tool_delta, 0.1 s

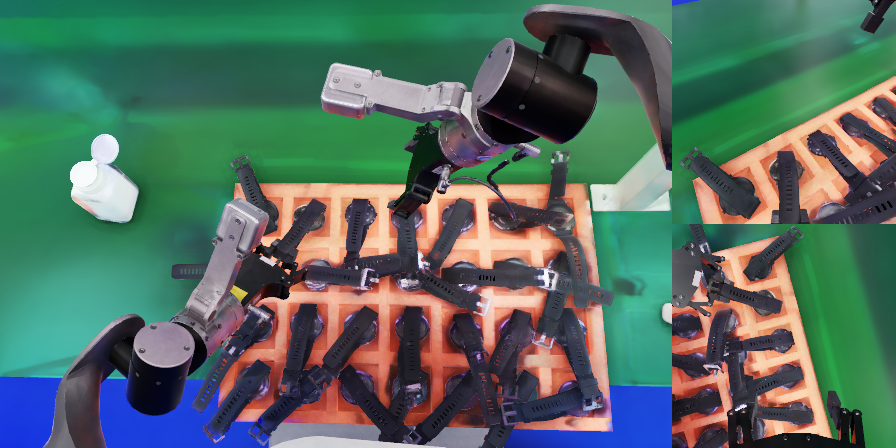R 39 687 274, -35 93 11, 29 0 96, 70. L -124 803 212, 38 66 65, 86 0 -51, 20. Camera 866, -6 95 30, 100 6 0

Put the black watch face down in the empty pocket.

R500500500500500500501 L495500504500500500480
